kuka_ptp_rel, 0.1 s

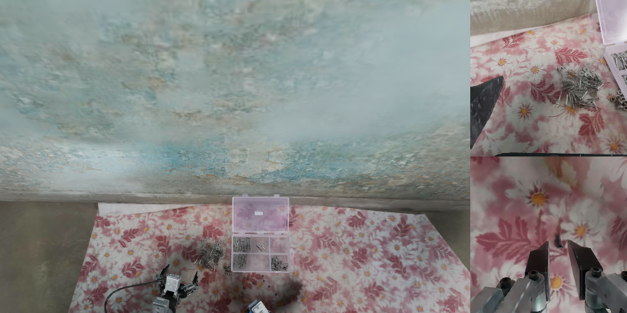R joints -37 48 -68 108 74 -30 48, 174 -68 45, 18 17 -97, 65 -76 -2, 18. L joints 114 -73 -29 -123 -11 14 -2, 310 204 226, 82 -14 -56, -16 -99 0, 101. Camera 73 21 1469, 49 2 -87, 6 -100 1

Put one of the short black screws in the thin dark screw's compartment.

R: PTP_REL {A1 0.47, A2 -0.06, A3 -0.90, A4 -0.22, A5 -0.26, A6 0.35, A7 -0.21}
R: GRIP(15.6)
